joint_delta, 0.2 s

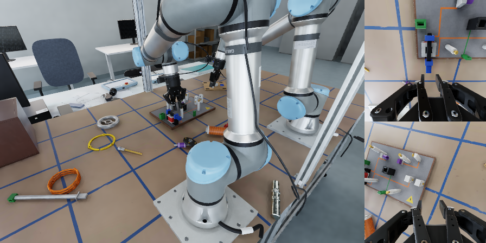R joints 84 -81 113 -126 -75 -27, 538 -230 133, 8 24 -97, 38 -91 -20, 45. L joints -101 -102 -105 -76 87 -13, 439 140 132, -24 -1 -97, 3 -100 0, 31. Camera -235 641 579, 66 -52 -54, -63 -78 -1

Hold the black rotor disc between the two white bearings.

R454472559467428710499 L500500500500500500501
